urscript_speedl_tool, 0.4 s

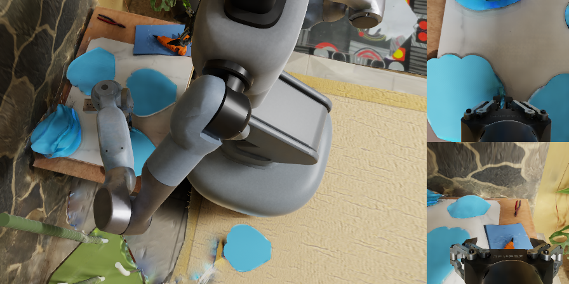R -152 1224 761, -81 57 12, 17 3 98, 103. L -292 1322 431, 1 100 1, 6 -1 100, 9. Camera 1690, 0 96 28, 100 0 0

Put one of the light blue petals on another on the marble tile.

speedl(in_tool([0.000, 0.000, 0.000, 0.00, 0.00, 0.00]), a=5) # right
rq_move(0) # right
speedl(in_tool([-0.023, 0.122, -0.104, -0.40, 0.02, 0.00]), a=5) # left
rq_move(255) # left
